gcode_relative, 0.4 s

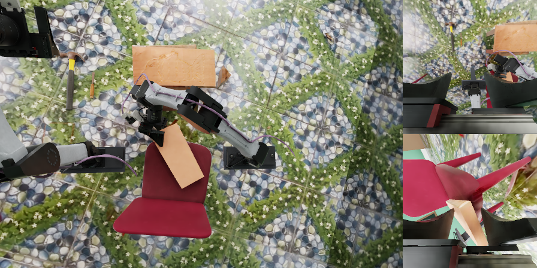R 76 66 -43, -78 11 -61, 60 -12 -79, 71. L 269 353 324, 48 1 -88, 0 -100 -1, 87. Camera 3 23 865, 11 -14 -98, -1 -99 14

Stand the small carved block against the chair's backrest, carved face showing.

T1 G91 G1 X-0.1 Y0.6 Z2.5 A0.1 B0.1 C-0.1 S11.8
